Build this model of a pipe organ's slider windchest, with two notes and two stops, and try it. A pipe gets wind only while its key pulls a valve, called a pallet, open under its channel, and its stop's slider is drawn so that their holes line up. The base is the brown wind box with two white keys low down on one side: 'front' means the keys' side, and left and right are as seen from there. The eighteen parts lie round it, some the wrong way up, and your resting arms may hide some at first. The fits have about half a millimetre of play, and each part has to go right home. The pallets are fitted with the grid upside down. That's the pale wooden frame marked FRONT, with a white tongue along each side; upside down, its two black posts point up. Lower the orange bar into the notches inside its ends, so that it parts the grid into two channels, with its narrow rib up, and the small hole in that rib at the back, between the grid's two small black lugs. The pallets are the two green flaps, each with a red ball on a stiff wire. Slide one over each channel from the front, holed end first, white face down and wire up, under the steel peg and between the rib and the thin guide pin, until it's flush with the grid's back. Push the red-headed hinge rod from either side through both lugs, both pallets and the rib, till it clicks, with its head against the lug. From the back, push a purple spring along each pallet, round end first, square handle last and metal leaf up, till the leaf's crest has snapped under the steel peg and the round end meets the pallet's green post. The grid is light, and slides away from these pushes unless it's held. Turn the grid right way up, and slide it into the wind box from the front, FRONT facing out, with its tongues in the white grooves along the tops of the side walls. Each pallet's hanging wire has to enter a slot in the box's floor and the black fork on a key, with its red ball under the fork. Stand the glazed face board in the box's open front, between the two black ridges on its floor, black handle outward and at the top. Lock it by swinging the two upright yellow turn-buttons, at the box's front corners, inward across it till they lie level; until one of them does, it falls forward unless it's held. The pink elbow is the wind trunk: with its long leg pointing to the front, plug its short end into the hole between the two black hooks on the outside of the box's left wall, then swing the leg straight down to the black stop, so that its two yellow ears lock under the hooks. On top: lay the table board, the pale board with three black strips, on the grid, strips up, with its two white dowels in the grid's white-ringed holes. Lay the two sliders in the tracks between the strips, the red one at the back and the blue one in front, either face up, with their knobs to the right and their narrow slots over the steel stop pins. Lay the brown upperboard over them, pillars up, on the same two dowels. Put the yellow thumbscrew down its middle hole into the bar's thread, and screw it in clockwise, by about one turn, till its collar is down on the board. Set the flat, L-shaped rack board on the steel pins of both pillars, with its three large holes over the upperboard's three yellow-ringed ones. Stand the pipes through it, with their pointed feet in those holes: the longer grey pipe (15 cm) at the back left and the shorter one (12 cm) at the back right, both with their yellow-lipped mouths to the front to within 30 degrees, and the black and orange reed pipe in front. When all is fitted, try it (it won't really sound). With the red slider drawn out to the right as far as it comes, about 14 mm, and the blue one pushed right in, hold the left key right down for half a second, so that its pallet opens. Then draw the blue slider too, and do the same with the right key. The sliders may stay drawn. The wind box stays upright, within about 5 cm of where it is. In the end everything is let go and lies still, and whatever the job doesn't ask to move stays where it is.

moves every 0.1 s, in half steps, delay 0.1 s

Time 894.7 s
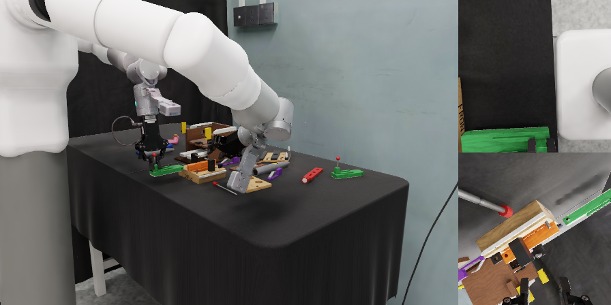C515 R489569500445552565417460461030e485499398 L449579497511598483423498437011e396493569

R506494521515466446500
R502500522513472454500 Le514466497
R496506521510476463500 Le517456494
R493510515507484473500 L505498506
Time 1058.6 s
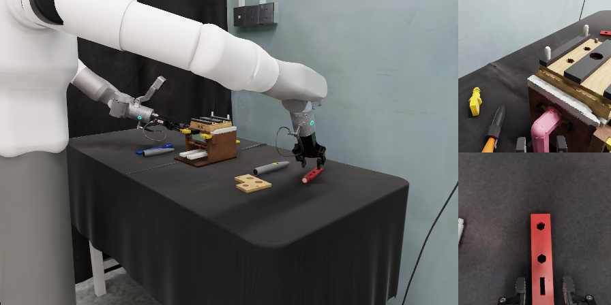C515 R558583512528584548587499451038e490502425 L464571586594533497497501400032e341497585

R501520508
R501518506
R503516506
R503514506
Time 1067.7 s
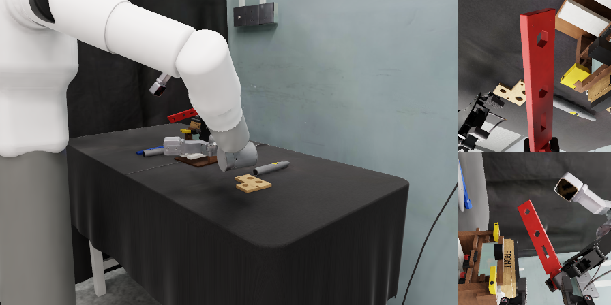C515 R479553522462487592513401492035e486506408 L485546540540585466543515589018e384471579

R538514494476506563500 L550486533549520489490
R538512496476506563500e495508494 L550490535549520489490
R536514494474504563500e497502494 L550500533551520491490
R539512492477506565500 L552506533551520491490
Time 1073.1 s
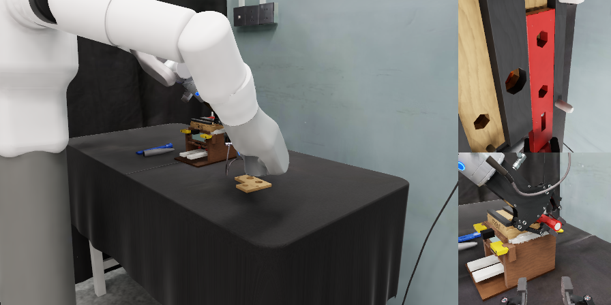C515 R503559516484502599599498516035e488499405 L507560554565569531553429547018e401479566

hold
hold
L500500500500500500514
L500500500500500500510
L489488495500500500508
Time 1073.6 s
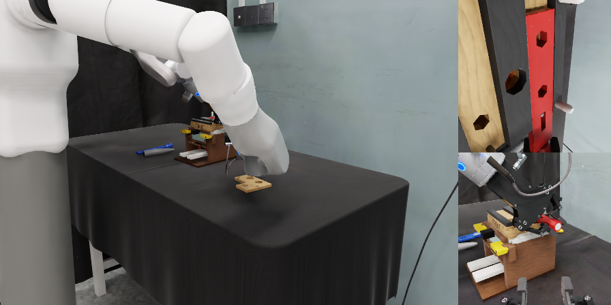C515 R503559516484502599599498516035e488499405 L507560554565569531553429548022e401479566

L479476488
L464458484500498498505
L454446481498498498505
L439446492487484493500
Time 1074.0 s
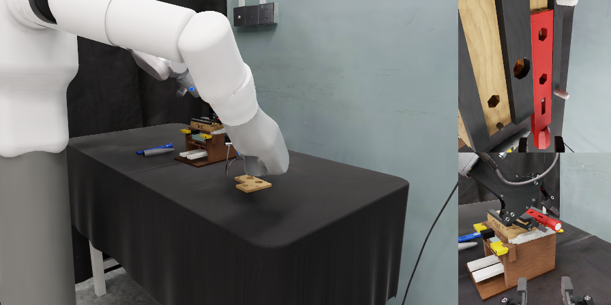C515 R503559516484502599599498516035e488499405 L500554551565570532552430549031e396478571

L429448513479468488500e440516546
L417474537469458487500e423534550
L416486559468454483500
L409506574466452485500
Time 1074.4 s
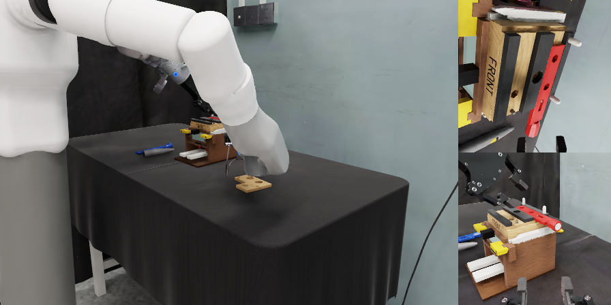C515 R503559516484502599599498516035e488499405 L487546556563569536531435569031e385481578

L409516572466454485500e401526538
L413520571470456485500e407510530
L417522569474460487500
L410534568471458487500
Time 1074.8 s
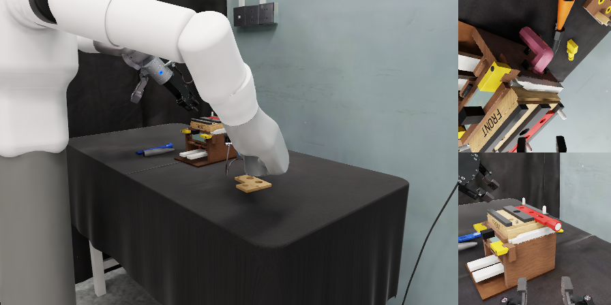C515 R503559516484502599599498516035e488499405 L468549572558571540495454589031e363488586

L405540570469454487500
L401552573469452487500
L401560571468452485500
L412570561471458487500
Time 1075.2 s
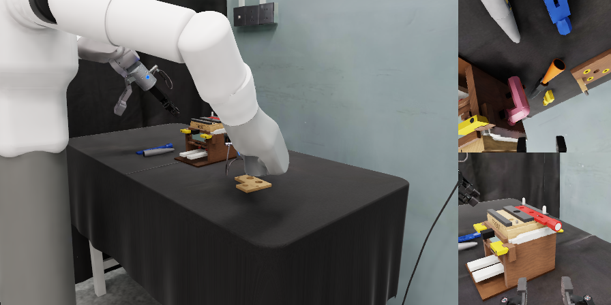C515 R503559516484502599599498516035e488499405 L450558586553574541461478589031e344491587

L425574554475462491500
L448572542479468494500
L467568534483474494500
L486552524489484495500
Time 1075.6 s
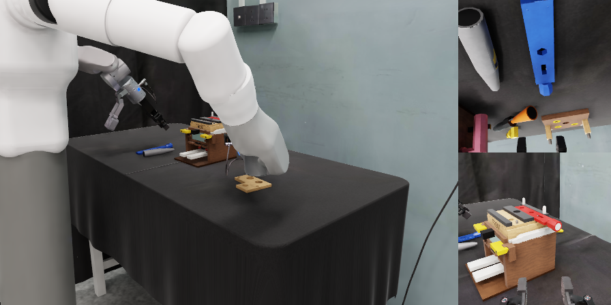C515 R503559516484502599599498516035e488499405 L440572594549577541440496580031e335494585

L494542517494490499500
L501522506496494500500
L500508500
hold
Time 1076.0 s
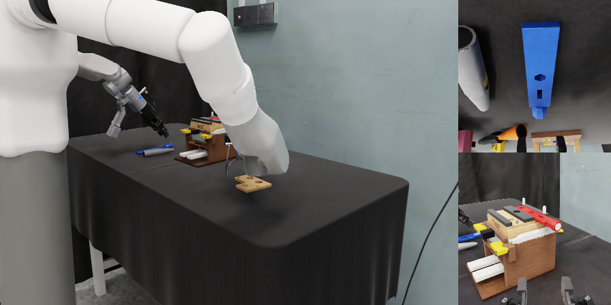C515 R503559516484502599599498516035e488499405 L439577596547578541437498577031e335495585

hold
hold
L505512506
L511526511
L513534513500502500500
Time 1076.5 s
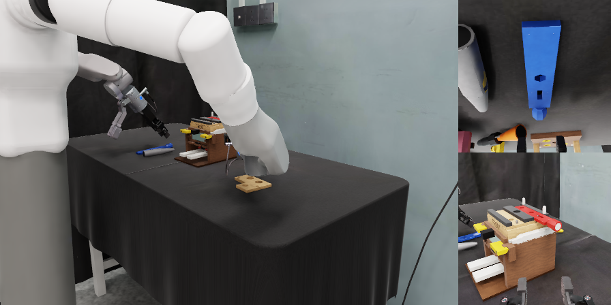C515 R503559516484502599599498516035e488499405 L440578597547578541436498577031e336496585

L511534511
L509528509
L507524505
L507520505
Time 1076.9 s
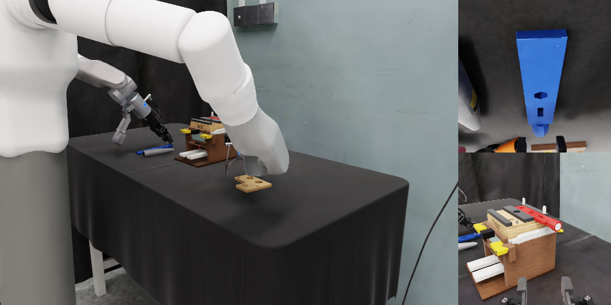C515 R503559516484502599599498516035e488499405 L443584599548578540437498578031e340498584

L504518504
L502510502
L502510502
L504512504
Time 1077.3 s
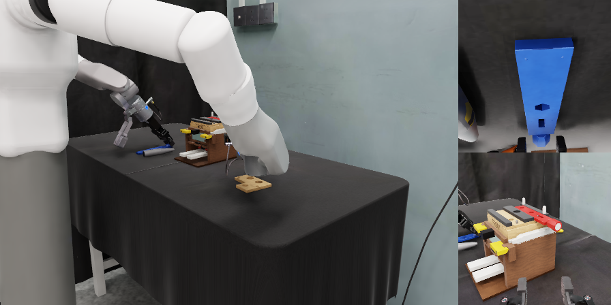C515 R503559516484502599599498516035e488499405 L444586600548578540437498578031e341500584

L502512502
L500508500
L500508500
L502506500500502500469
